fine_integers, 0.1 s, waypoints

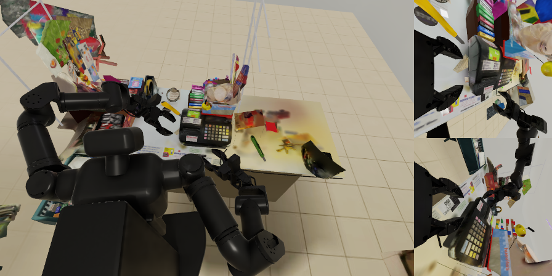R 196 -309 59, 79 56 -24, 57 -82 -3, 59. L 379 -141 65, -15 -70 -70, -98 20 1, 80. Camera -294 -229 943, 55 -8 -83, -12 -99 2
19648,-30866,5865,-21150,-6312,-16389,5946,37927,-14120,6503,15513,-18815,6408,7954

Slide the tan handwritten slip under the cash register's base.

done
